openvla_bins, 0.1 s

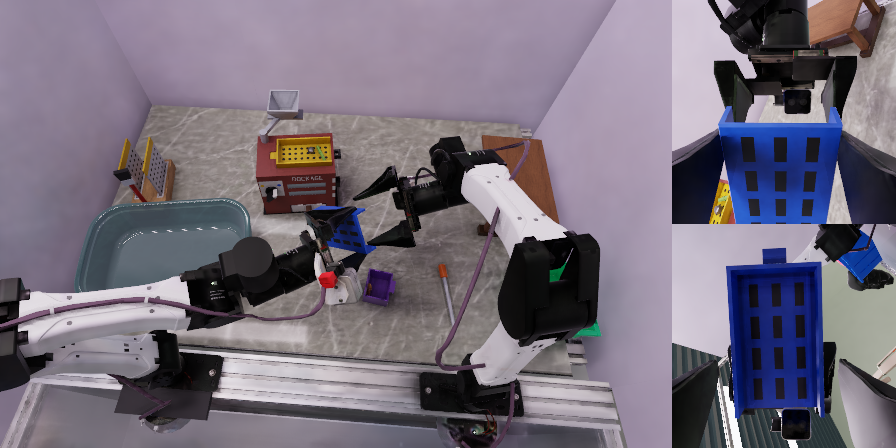R 58 -9 697, -95 25 18, 29 92 28, 85. L 33 17 637, 90 -37 22, 29 91 30, 74. Camera 849, 1 -50 -87

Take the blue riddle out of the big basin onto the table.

127 128 128 128 128 128 255 128 128 128 128 128 128 97
